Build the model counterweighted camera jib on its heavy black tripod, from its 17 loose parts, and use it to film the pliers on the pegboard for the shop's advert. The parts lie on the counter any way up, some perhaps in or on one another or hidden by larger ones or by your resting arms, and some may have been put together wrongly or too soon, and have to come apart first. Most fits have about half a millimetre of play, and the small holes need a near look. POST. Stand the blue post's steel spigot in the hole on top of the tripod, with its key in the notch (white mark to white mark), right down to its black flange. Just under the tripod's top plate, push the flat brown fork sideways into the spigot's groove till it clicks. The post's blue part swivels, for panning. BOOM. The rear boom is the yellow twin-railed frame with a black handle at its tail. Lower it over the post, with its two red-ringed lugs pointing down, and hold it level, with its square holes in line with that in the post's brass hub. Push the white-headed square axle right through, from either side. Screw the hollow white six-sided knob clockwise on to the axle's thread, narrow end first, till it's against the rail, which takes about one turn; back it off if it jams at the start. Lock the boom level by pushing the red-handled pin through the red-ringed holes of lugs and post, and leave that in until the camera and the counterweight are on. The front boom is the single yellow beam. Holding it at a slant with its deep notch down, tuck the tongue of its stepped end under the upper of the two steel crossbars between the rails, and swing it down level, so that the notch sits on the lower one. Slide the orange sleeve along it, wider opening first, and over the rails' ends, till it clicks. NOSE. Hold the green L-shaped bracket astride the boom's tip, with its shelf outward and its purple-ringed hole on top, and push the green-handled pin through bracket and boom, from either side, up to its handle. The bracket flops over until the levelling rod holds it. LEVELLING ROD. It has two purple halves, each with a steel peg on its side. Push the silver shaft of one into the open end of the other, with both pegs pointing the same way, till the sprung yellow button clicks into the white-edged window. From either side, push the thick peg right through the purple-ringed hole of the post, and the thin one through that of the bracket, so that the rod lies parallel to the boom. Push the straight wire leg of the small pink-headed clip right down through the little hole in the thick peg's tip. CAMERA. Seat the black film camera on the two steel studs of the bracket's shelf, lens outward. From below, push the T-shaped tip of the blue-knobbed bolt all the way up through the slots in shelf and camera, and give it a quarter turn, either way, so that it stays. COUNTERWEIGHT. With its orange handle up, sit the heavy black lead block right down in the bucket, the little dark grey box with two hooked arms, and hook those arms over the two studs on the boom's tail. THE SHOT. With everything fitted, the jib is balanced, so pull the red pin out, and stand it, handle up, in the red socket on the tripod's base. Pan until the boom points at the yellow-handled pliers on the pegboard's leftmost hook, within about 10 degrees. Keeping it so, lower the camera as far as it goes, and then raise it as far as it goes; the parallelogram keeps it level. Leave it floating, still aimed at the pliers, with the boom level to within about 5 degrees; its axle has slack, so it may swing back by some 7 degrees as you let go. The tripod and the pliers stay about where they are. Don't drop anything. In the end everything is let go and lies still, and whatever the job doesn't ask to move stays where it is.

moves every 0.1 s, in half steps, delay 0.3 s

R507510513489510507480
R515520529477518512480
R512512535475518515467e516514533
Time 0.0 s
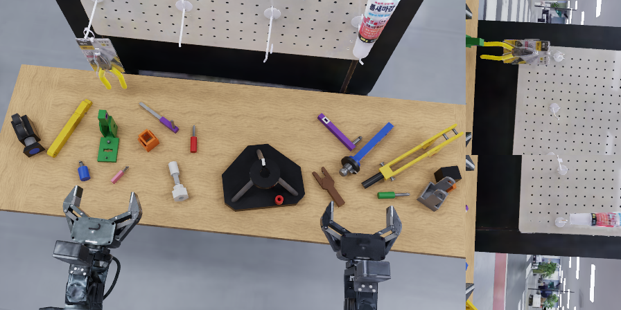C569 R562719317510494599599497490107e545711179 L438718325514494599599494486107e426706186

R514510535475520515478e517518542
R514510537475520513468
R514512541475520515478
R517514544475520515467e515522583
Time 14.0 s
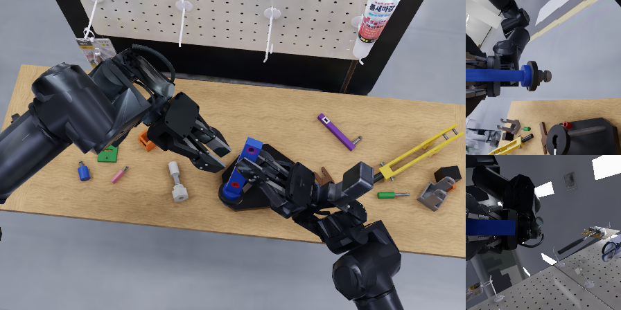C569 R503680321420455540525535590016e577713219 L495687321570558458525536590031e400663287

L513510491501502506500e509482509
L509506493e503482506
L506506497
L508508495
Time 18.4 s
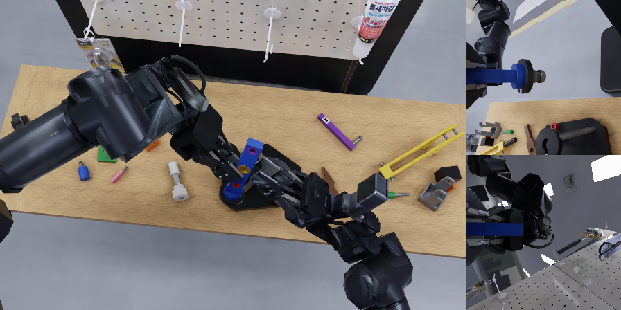C569 R510684317420455539525535590026e580712214 L501691317561566457525535590017e406658291

R506502499
hold
hold
hold
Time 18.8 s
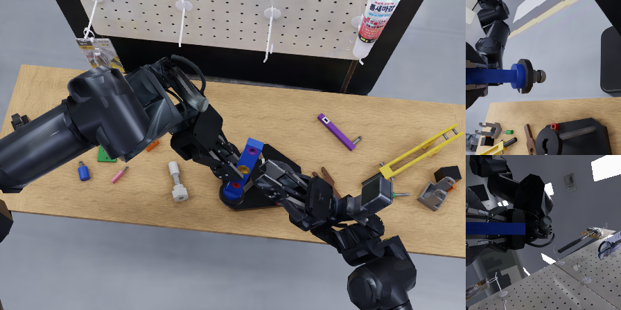C569 R511685317420455540525535590026e581711212 L501691317561566457525535590017e406659291

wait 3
R527494491 L507506509506494497490
R554488482 L516512518509488493490
R566486479 L518516518511486493490
R545492485 L509514511508490495490
R545492485 L509512509508490495490
R556488480 L514516519512486495490
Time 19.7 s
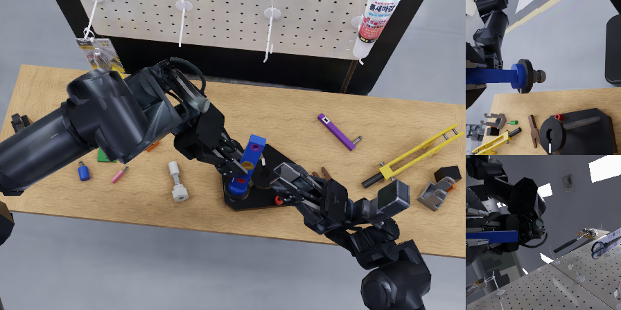C569 R519683314420454540525535590026e585709209 L503692320565567465521529593017e405660290

R566488479 L516516518511486493490
R545494485 L511512511506490495490
R545494485 L511512509506490495490
R558488480 L518514516511488493490
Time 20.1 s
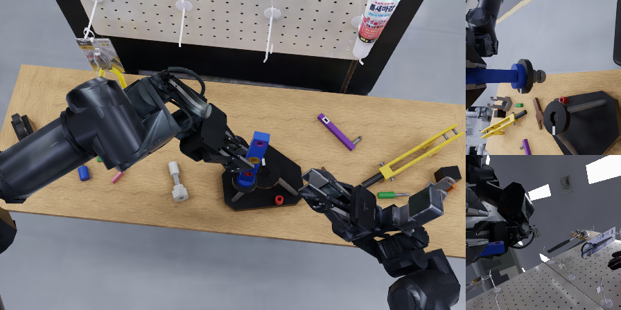C569 R529681311420454540525535590026e591705205 L506695323570567474514522596017e405664289

R568488479 L520518516511486493490
R545494485 L513514511508490495490
R515500494 L518516514511488493490
L525522528517480492490
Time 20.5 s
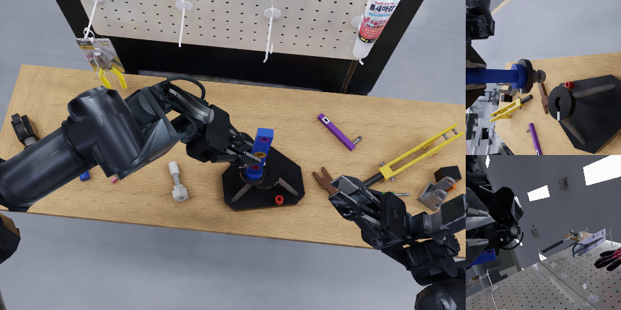C569 R542678306420454539525534590026e597700200 L509698327575565487505514599017e405669287

L517520512510488495490
L511520505506494495490
L509522511508492495490
L509526505506492497490
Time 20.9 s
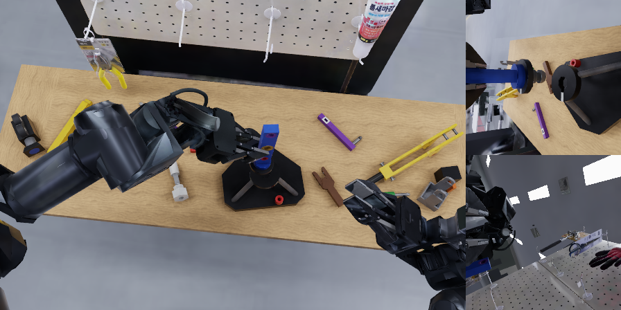C569 R546678305420455540526534590026e599698198 L513701332578562501495505600017e405675284

L506514501
L502512500
L500514500
L500520498
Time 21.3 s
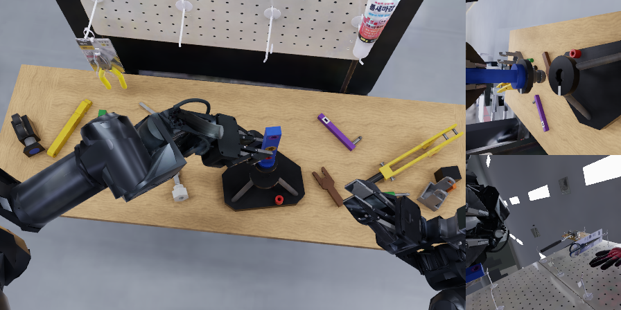C569 R546678305420455540525535590026e599698198 L514705333580560508490501599017e405678282

L498518500
L498516502
L498516500
L498512500
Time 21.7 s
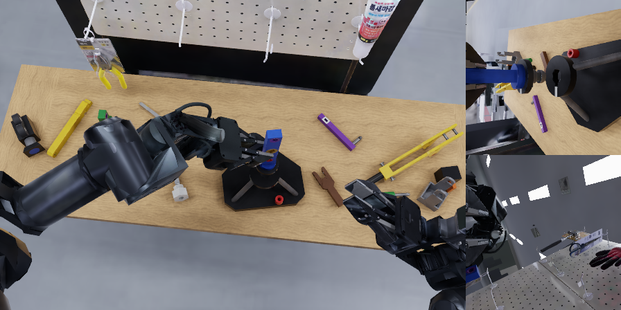C569 R545678305420455540525535590026e599698198 L515708333580560508490500599017e405680282

L498506500
hold
hold
hold
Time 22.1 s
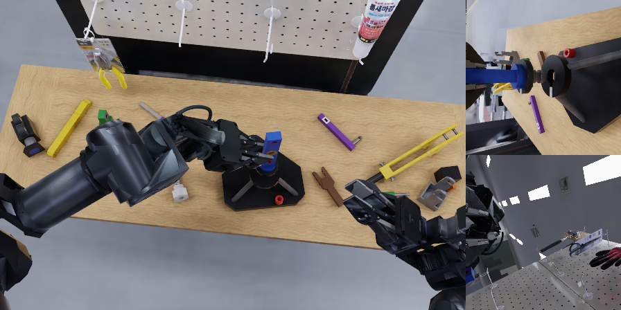C569 R545678305420455540525535590026e599698198 L515710333580560508490500599017e405680281

L496502498500500498490
L496502498501500494490
L496510498
L498520498
L500524498
L500526498
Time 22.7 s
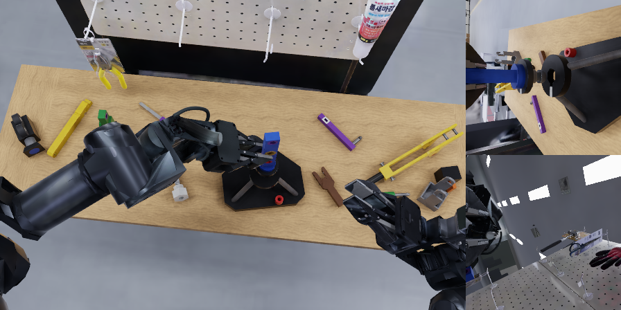C569 R545678305420455540525535590026e599698198 L515710333581558509490500599017e404681280

L500526498
L500524498
L500520500
L500516500
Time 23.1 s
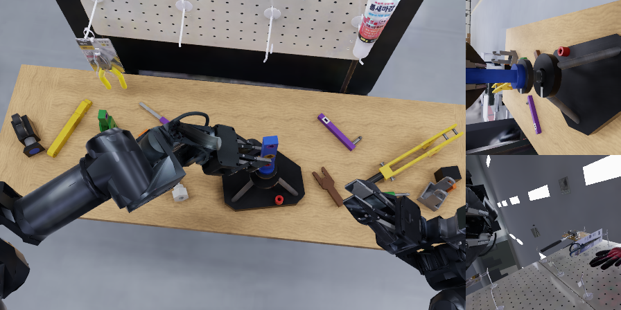C569 R545678305420455540525535590026e599698198 L514715333581557509490500599017e404683279

L500516500
L500516500
L500516500
L500510500
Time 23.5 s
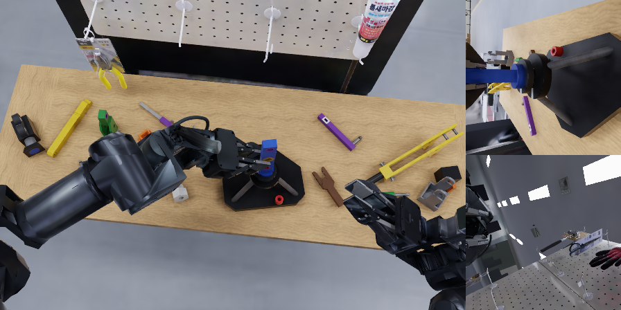C569 R545678305420455540525535590026e599698198 L514718333581557509490500599017e404684278

L500504500
hold
hold
hold
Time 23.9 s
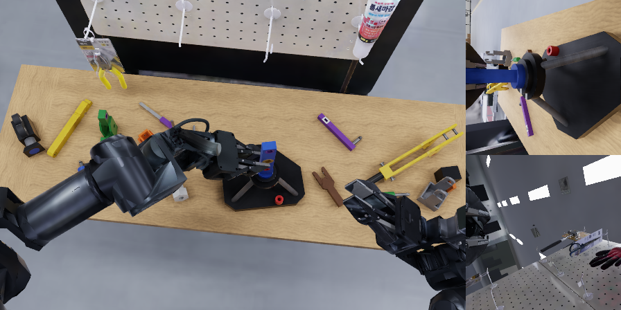C569 R545678305420455540525535590026e600697198 L514720333582557509490500599017e404684277

R507526507494506485500 L500502500500500502514
R513554513489510471500 L500502500500500502512
R518564514486510467500 L500502500500500500509
R516568514485510469500
R516568514485510469500 L494494499
R516568514484510467500 L484488498
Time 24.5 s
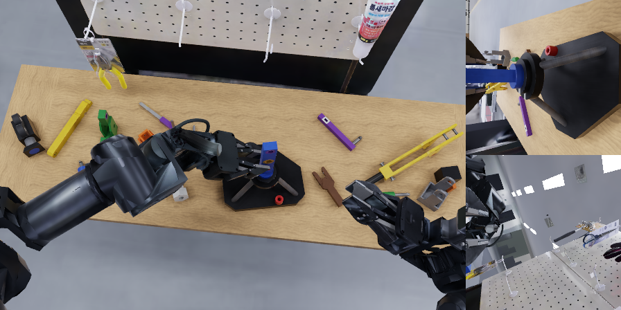C569 R547685307417468546535535587026e602694197 L514721333581558509490500599026e404684277

R518568514486510467500 L476484497
R516566514487510469500 L474482497
R515566512487510469500 L465476496
R513566511486510467500 L457470496
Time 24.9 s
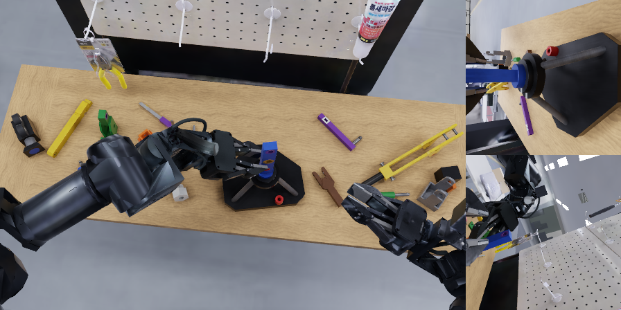C569 R550699310416494555550534580026e607689196 L512719333581557509490500599026e402684277

R511568511484510467500 L472480499
R511566511485508469500 L490492499
R511564513487508469500
R512564515487508469500
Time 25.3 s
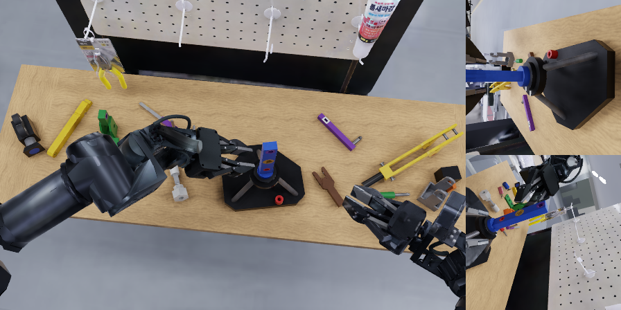C569 R554714314423520561564528571026e610685197 L506715332581557509489500599026e397681275

R509564513487508469500
R511562513487508469500
R509556511487508471500
R507546511491506477500
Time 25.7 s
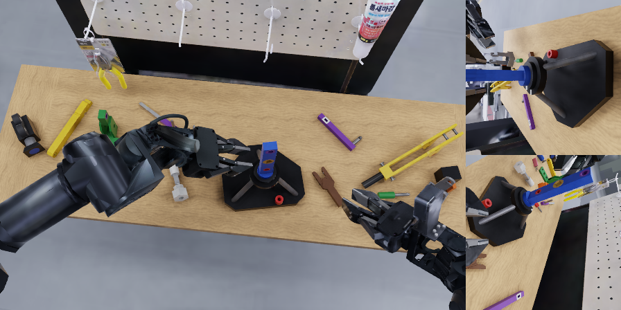C569 R558728316436544563575519564026e612683202 L505714332581557509489500599026e397681275

R503536510494504483500
R501522506495502490500
R501516506495502492500
R505520508495504490500
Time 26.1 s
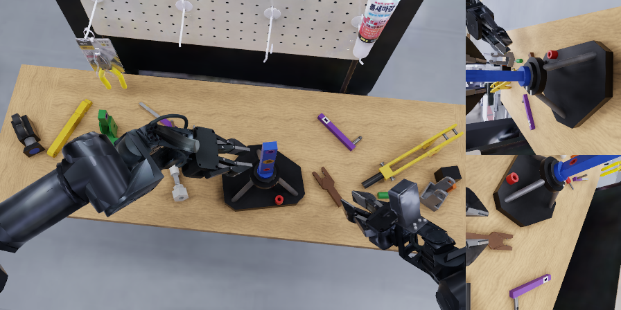C569 R560740319450560562581508558026e612684207 L505714332581557509490500599026e396681275

R503520506497504490500
R502516504497502492500
R500516502497502494500
R503514506497502492500
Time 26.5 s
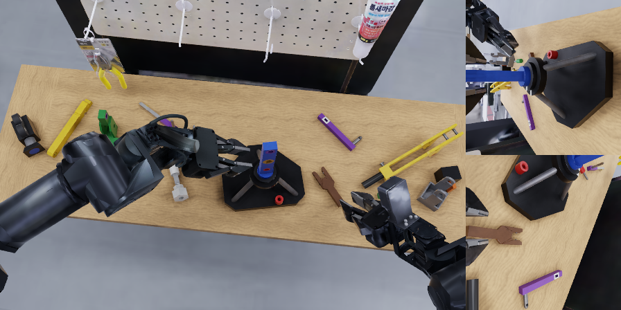C569 R561743320455566561583505556026e611686210 L505714332581557509490500599026e396681275

R502516504495502492500
R503512506497502494500
R500508502
hold
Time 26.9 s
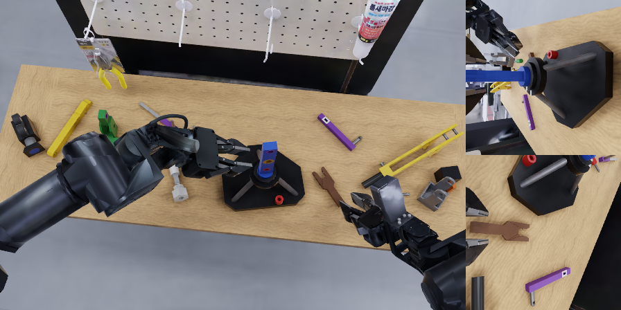C569 R562747320461570560584501554026e610687212 L505714332581557509490500599026e396681275

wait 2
R489518513498510498506
R476532525496518496506
R472530521496510500500
R484522522
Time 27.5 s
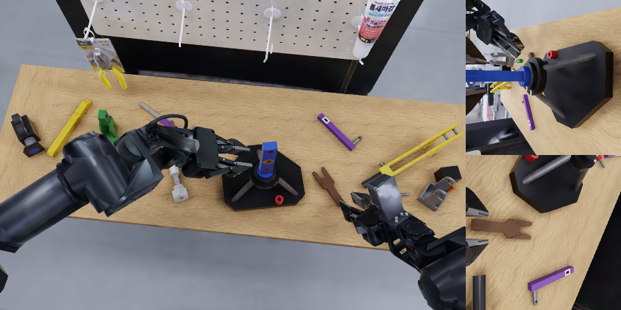C569 R562749321464572560585500552027e609689213 L505714332581557509490500599026e396681275

R494520519
R490516515
R495508509500500500468
R496502502500500500468
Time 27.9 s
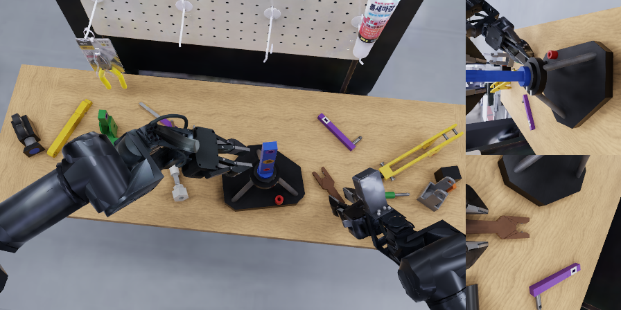C569 R559755325468573561589500546031e603695217 L505714332581557509490500599026e396681275

R500500502500500500481
R498500500500500500485
R498500500500500500485
R498500500500500500485
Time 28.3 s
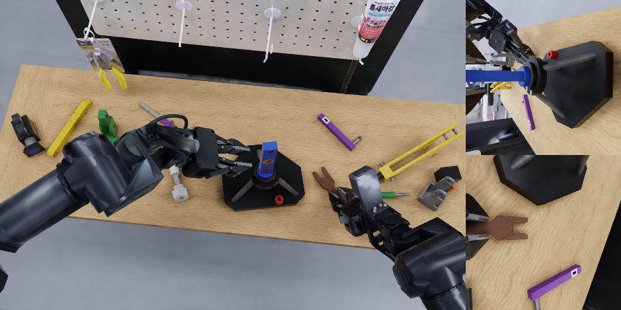C569 R558756327468573561589500546016e602696219 L505714332581557509490500599026e396681275

R498490500
R498482500
R500470502
R504464504
R502452504
R502444504
